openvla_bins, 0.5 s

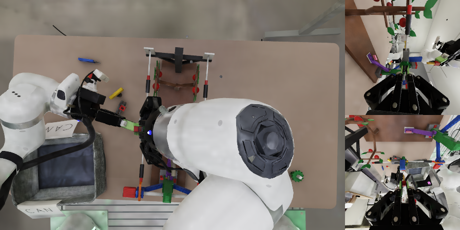R -73 31 520, -47 3 88, 1 100 -2, 15. L -113 31 646, 94 34 -6, -6 -2 -100, 10. Camera 852, -2 -2 -100

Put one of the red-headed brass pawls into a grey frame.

122 128 143 123 126 140 1 128 128 128 128 128 128 0
